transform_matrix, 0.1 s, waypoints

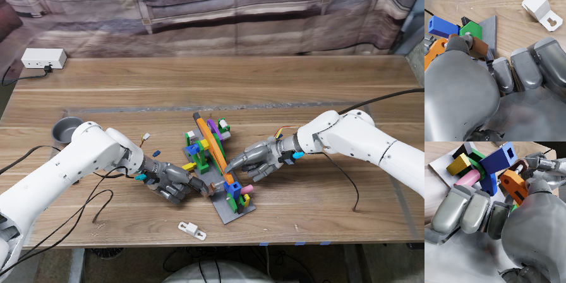R 477 -23 99, -52 84 -18, -36 -2 93, 26, tips -42 -143 235, -41 -182 236, -14 -141 137, 7 -140 130, 21 -146 122. L 434 38 66, -55 -81 -19, 17 11 -98, 25, tips -58 153 218, -59 188 219, -25 149 131, -6 151 126, 10 156 118. Camera 37 28 877, 57 -1 -82, -3 -100 0
right matrix: -0.773 -0.365 -0.519 0.477 -0.550 -0.025 0.835 -0.023 -0.318 0.931 -0.181 0.099; gripper: 0.026; thumb: -0.042 -0.143 0.235; index: -0.041 -0.182 0.236; middle: -0.014 -0.141 0.137; ring: 0.007 -0.140 0.130; little: 0.021 -0.146 0.122
left matrix: -0.816 0.174 -0.550 0.434 0.572 0.112 -0.813 0.038 -0.080 -0.978 -0.191 0.066; gripper: 0.025; thumb: -0.058 0.153 0.218; index: -0.059 0.188 0.219; middle: -0.025 0.149 0.131; ring: -0.006 0.151 0.126; little: 0.010 0.156 0.118

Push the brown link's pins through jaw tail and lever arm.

right matrix: -0.766 -0.376 -0.521 0.477 -0.551 -0.031 0.834 -0.022 -0.330 0.926 -0.183 0.099; gripper: 0.000
left matrix: -0.818 0.172 -0.549 0.433 0.570 0.112 -0.814 0.033 -0.079 -0.979 -0.190 0.067; gripper: 0.000
